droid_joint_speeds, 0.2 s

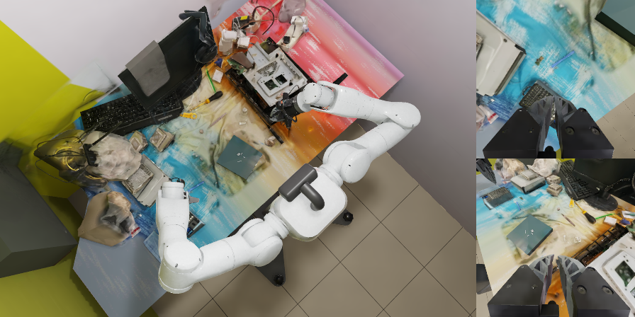R joints -132 -15 129 -135 58 53 29, 327 -200 196, 36 48 -80, 78 -63 -3, 10. L joints 117 46 -86 -117 -94 39 -16, 314 327 127, 0 -1 -100, -69 -72 0, 1. Camera 87 207 1494, 15 -13 -98, -66 -75 -1

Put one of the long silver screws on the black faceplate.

[-0.22, 2.27, -0.36, -0.03, 2.33, -0.79, -2.02, 0.87, -0.29, -0.16, 0.85, 0.44, 0.68, -0.45, -0.62, 1.00]
